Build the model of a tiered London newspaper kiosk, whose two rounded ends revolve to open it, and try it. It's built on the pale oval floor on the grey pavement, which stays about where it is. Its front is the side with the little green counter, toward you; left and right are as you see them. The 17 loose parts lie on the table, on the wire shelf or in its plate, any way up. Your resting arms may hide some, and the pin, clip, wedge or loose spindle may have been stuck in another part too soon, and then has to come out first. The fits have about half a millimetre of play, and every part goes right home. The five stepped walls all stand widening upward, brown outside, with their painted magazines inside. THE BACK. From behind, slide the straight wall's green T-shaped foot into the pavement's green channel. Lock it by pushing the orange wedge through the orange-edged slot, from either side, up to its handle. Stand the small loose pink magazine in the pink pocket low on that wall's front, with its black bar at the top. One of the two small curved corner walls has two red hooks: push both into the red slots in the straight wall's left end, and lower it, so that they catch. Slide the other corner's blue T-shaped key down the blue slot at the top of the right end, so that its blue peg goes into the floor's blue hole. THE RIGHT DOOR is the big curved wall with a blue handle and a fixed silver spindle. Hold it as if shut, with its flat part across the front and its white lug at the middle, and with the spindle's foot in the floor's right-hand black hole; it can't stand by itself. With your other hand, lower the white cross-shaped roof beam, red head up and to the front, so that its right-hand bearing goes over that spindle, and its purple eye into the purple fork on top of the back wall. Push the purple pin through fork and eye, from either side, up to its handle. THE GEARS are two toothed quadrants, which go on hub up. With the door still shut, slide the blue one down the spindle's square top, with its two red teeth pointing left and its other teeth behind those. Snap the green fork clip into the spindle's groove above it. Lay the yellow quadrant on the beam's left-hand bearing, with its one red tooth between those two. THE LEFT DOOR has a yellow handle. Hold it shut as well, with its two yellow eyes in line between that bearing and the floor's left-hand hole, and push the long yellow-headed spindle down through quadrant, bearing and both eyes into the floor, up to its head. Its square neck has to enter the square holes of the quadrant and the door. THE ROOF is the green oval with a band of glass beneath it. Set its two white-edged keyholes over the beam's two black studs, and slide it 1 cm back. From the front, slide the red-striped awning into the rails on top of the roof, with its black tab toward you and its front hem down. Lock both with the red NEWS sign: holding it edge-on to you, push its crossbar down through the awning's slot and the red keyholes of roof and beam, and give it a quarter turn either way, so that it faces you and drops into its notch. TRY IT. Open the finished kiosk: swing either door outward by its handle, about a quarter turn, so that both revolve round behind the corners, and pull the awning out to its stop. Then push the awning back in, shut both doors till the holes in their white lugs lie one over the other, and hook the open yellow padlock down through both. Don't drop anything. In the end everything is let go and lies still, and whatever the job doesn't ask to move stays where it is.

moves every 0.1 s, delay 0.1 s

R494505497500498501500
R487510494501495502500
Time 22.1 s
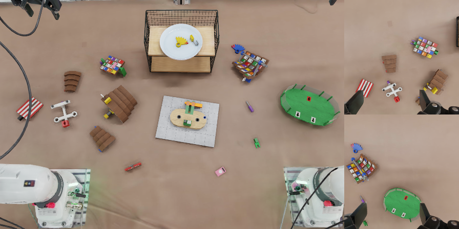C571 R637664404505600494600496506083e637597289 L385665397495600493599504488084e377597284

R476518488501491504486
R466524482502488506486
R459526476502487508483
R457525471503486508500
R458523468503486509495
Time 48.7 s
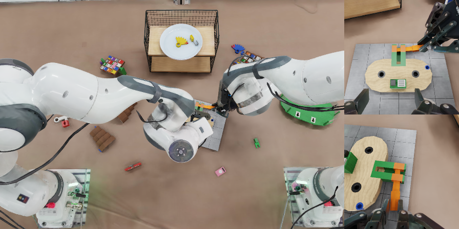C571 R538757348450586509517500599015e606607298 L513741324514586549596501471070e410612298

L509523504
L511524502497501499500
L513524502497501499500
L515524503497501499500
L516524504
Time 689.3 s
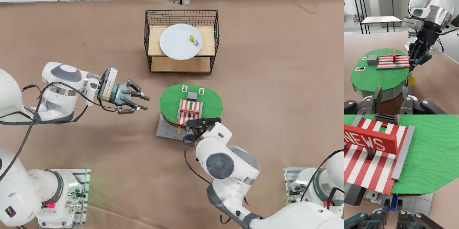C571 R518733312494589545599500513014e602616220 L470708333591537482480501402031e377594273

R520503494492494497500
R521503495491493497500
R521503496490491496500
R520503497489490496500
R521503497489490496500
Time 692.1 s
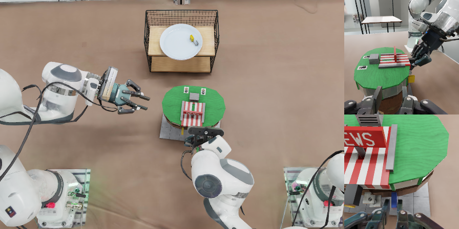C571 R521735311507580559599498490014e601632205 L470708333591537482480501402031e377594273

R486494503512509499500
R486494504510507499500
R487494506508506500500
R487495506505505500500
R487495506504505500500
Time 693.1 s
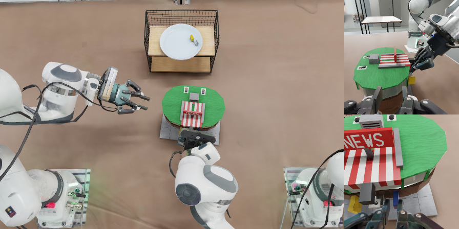C571 R516735311517575564597499476014e597644201 L470708333591537482480501402031e377594273

R486495505505504500500
R485495505505504500500
R487495505505503500500
R488495505505502499500
R489494505504501500500
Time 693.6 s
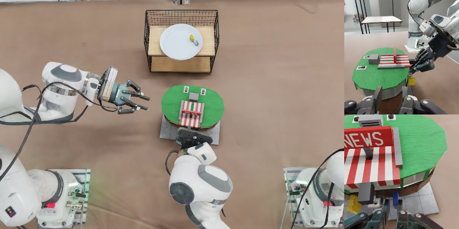C571 R515735311519575563596499472014e595645201 L470708333591537482480501402031e377594273

R489494505504500500500
R489494505504500500500
R489494505504500500500
R489494505504500500500
R490495505504500501500
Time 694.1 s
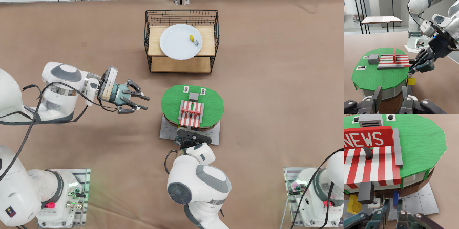C571 R515735311521574564596498471014e594646201 L470708333591537482480501402031e377594273

R490495504503499501500
R491495504503499501500
R491495504
R491495504
R491495504
R495495503501496501500
R498495503500494501500
R501495502499492501500
R504495501498490501500
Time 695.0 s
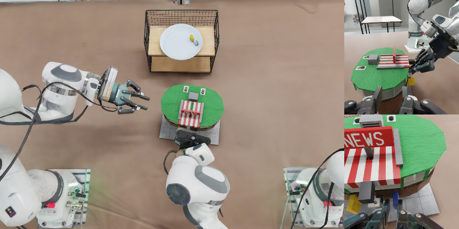C571 R514735312521574565596498472014e594647201 L470708333591537482480501402031e377594273

R507496500498490502500
R510497499496490502500
R513497497494490502500
R514498495493492502500
R513499492492495501500
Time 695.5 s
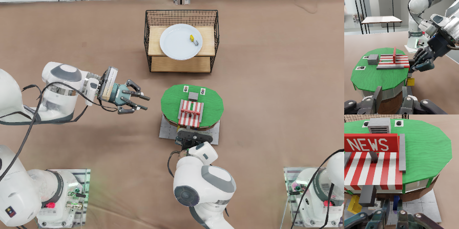C571 R515733314513572568598499482014e596646200 L470708333591537482480501402031e377594273

R512501490492497501500
R510502488493497501500
R509503488493498501500
R509503489494498501500
R509502489494498501500
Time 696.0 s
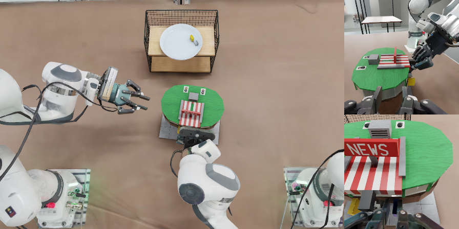C571 R516733313512574567599499484014e598643200 L470708333591537482480501402031e377594273

R507501492495499501500
R504501495497499500500
R501501498
hold
R498500502
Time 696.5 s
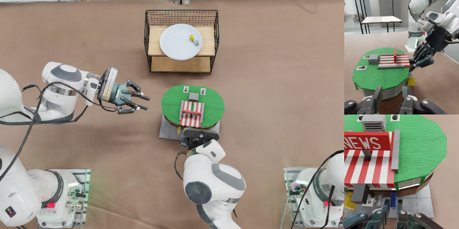C571 R518734311510577563599499485014e600639201 L470708333591537482480501402031e377594273

R498500503
R498500503
R498500503
R498500503
R498500503
R498500503
R498500503
R498500503
R498499503
R498499503
R498499503
R498499502
R498499501
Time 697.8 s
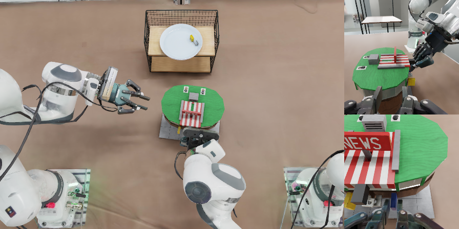C571 R518734311510576564599499486014e600640201 L470708333591537482480501402031e377594273

hold
hold
hold
R504500498498498500500
R507500498497495500500
R509500497496492500500
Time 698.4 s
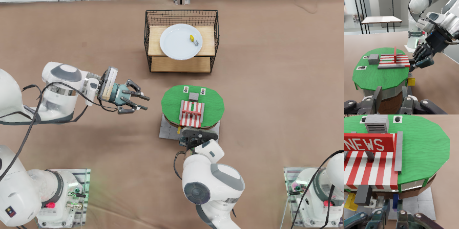C571 R517733312510576565599498487014e600640201 L470708333591537482480501402031e377594273

R513501496493490501500
R517502493489489501500
R519503489486489501500
R521504486483490501500
R522504486481490501500
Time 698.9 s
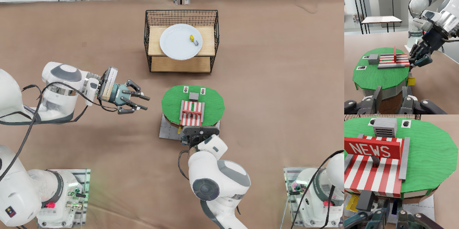C571 R518732314503577563600497500014e601635204 L470708333591537482480501402031e377594273

R522505487481490501500
R522506487481489500500
R522507488481489500500
R521507488483489500500
R521507489483489499500
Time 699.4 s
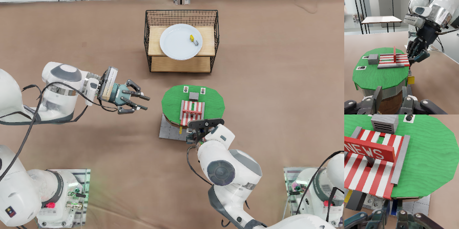C571 R521731314497585552599496511014e604622212 L470708333591537482480501402031e377594273

R521508489484489499500
R521508490484489499500
R520509490485489498500
R520509490485488498500
R500500500500500500500
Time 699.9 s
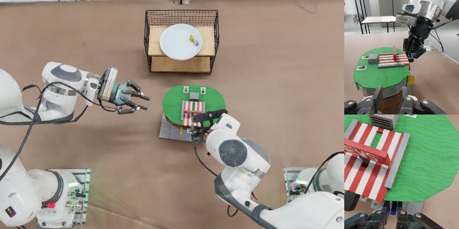C571 R526731314494592539597496525014e607611223 L470708333591537482480501402031e377594273

R500500500500500500500
hold
hold
R502501501
R502501501e498504494
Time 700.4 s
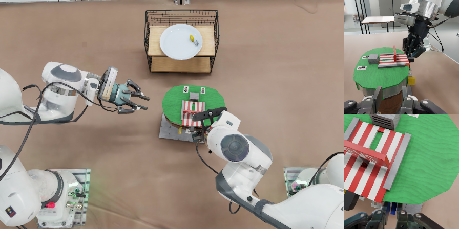C571 R525730314493592538597497525014e608609226 L470708333591537482480501402031e377594273

R502502500502501500500
R503503499504502501500e500504493
R503504498505502501500e500506490
R505505498505502501500
R507505497505502501500
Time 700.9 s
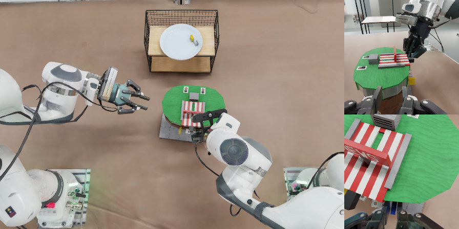C571 R524731313493591541597497524014e607610225 L470708333591537482480501402031e377594273

R508505497505502501500
R509506496505502501500
R509506495505502501500
R509506495505502501500
R509506494505502501500
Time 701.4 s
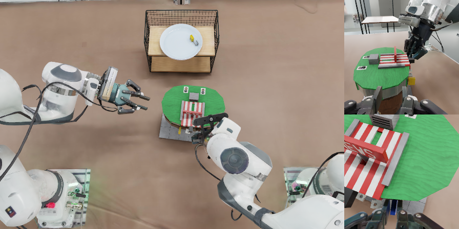C571 R525732313492588546598497522014e607613221 L470708333591537482480501402031e377594273

R509505493505502501500
R509505492505502501500
R509505492504502502500
R509505492504502502500
R508504493503502502500
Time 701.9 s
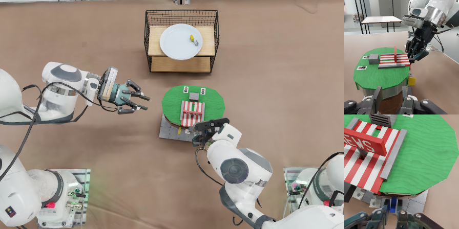C571 R525733312492585552598497520014e607616216 L470708333591537482480501402031e377594273

R508503494
R507502495
R507502495
R507502495
R506502495
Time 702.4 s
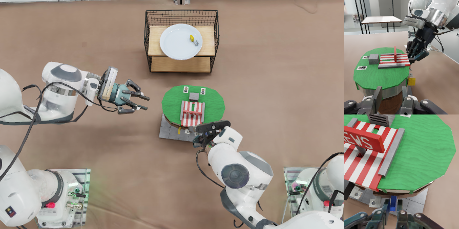C571 R526734312492584554598497518014e607619213 L470708333591537482480501402031e377594273

R505502496
R503501498
R501500499
hold
hold
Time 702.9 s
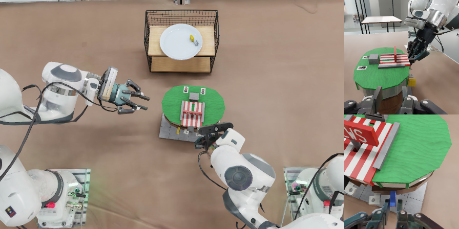C571 R528734311492584554598498518014e609618213 L470708333591537482480501402031e377594273

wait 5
R502499500498496499500
R505499500496492499500
R506500500495492499500
R509502497492491499500
R510506494490489500500
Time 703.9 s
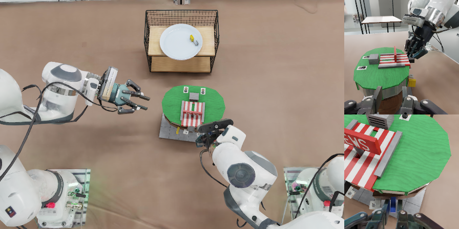C571 R529732313490583554597495525014e610617215 L470708333591537482480501402031e377594273

R509507492489490500500
R509509491488489500500
R509509490488489499500
R507509490489489499500
R507510490489489499500
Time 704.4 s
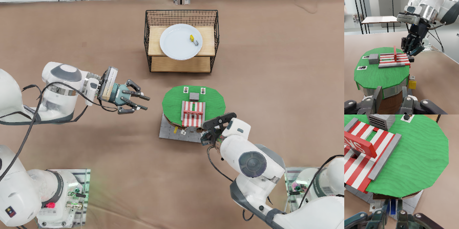C571 R532731315486586549593495535014e612610222 L470708333591537482480501402031e377594273

R507510490489489499500
R506510490490490499500
R506510490490490499500
R506511491490489499500
R505511491491490499500
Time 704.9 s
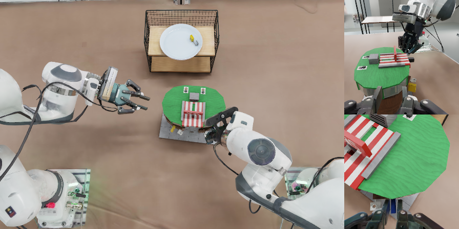C571 R535731315483590541588495547014e616603232 L470708333591537482480501402031e377594273

R506511492491489498500
R506511493491489498500
R505511493491490498500
R505512493491490498500
R505512494491489497500
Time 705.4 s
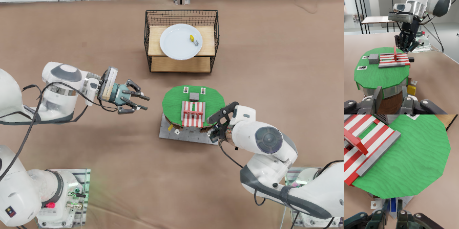C571 R537730317481592535582495557014e619599240 L470708333591537482480501402031e377594273

R505513494491490497500
R505513495491490497500
R506513495492490497500
R505513495492491497500
R506513496492490496500
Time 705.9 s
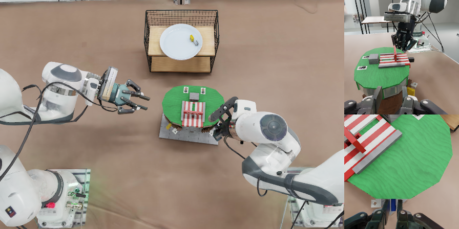C571 R539730318480594529576496565014e622597245 L470708333591537482480501402031e377594273

R506513497492490495500
R505513496493491496500
R503512497493490496500
R502511498492489496500
R501511498492491497500
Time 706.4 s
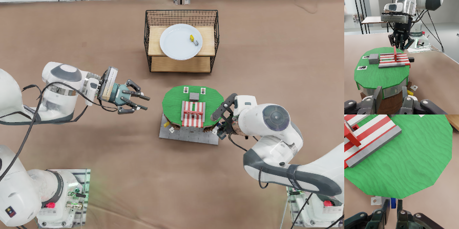C571 R543731319482596523566495575014e624596249 L470708333591537482480501402031e377594273

R501511500493491498500
R500511500494490499500
R499511499494491499500
R499511499494491499500
R500511500494491499500
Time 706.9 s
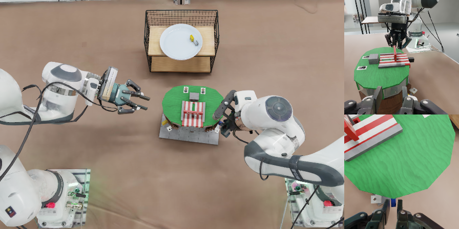C571 R545730322481596520557494582014e626595252 L470708333591537482480501402031e377594273

R499511499494492499500
R499511500494491499500
R499511501494490500500
R498511501494492500500
R499512502494492500500
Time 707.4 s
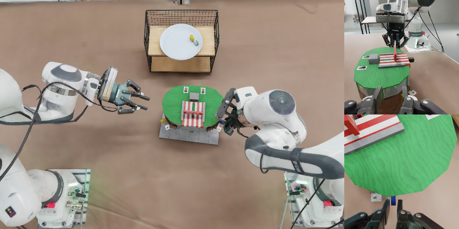C571 R547730324480596517547494588014e626595254 L470708333591537482480501402031e377594273

R498512502495491499500
R498512501495492499500
R498512502495491499500
R498512503494490499500
R498512503494492500500
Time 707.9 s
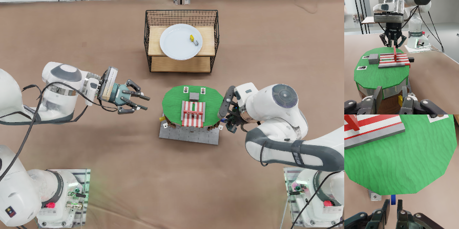C571 R548730326479597515538494592014e627595255 L470708333591537482480501402031e377594273

R498512504494491500500
R498512504495491500500
R497512503495492499500
R497512504495492499500
R497512504495491499500
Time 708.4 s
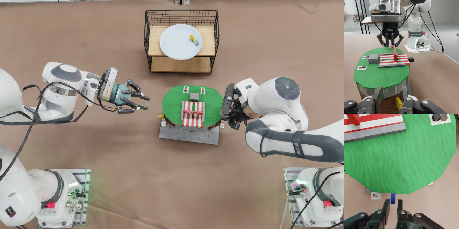C571 R549730328478597512528494596014e627594258 L470708333591537482480501402031e377594273

R497512505495491499500
R497512506494491499500
R497513506494490499500
R496513505495491499500
R497513506495491499500
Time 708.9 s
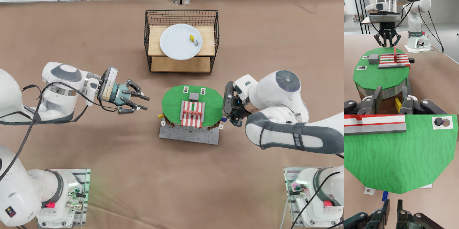C571 R550730330477597509516495599014e627594260 L470708333591537482480501402031e377594273

R497513507495491499500
R498513507495492499500
R498513508495491499500
R498513509495490498500
R498514508495491498500
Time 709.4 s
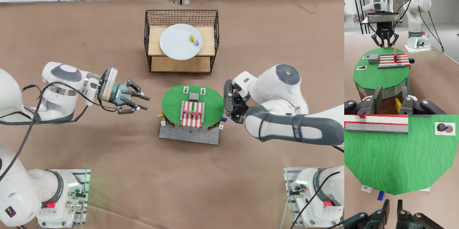C571 R550730333476597506504495600014e627594263 L470708333591537482480501402031e377594273

R498514507496494498500
R499514506496497498500
R500514504496498498500
R501514504496499497500
R501514504496499497500
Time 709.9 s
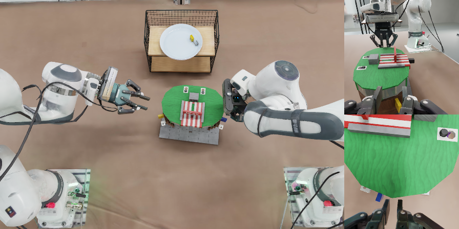C571 R549730334475597504500496600014e627594265 L470708333591537482480501402031e377594273

R501513503496500498500
R499511501497501499500
R498508499
R498504497
R499500498
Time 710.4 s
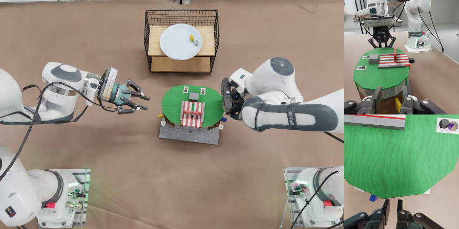C571 R549734335477597500499500600014e625595270 L470708333591537482480501402031e377594273

R500497499
R501497500
R502497501
R503497501
R503497500
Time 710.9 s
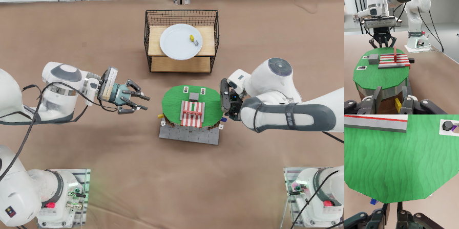C571 R548734335477597500499500600014e624595271 L470708333591537482480501402031e377594273

R503498500
R503498499
R504498499
R504498499
R504499498
R504500498
R503500498
